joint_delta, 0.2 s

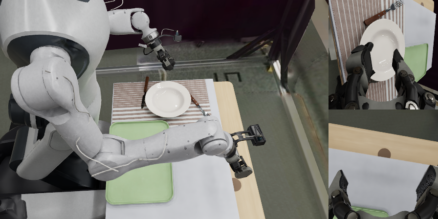R joints -61 -75 80 -82 -75 -1 66, 554 -251 195, 56 8 -83, 16 -99 1, 121. L joints 97 -79 -107 -90 33 -25 -61, 347 269 135, 52 -58 -63, -5 -75 66, 31. Camera 244 -753 1202, 5 59 -81, 100 -6 1

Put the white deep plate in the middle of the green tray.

L478527485602401465438499
